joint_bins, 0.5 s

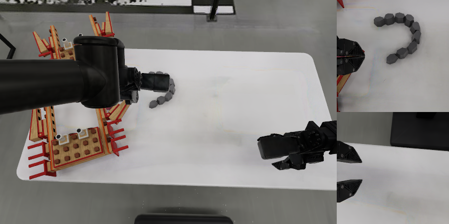R joints -85 -66 104 -137 -7 62 60, 330 -245 119, 0 0 -100, 99 14 0, 34. L joints 69 145 45 -97 50 40 -25, 535 214 108, 26 -1 -97, -97 0 -26, 0. Camera 213 86 740, 39 1 -92, 2 -100 0

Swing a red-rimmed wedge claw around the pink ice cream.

128 128 128 128 128 128 128 84 151 136 128 157 126 118 135 0
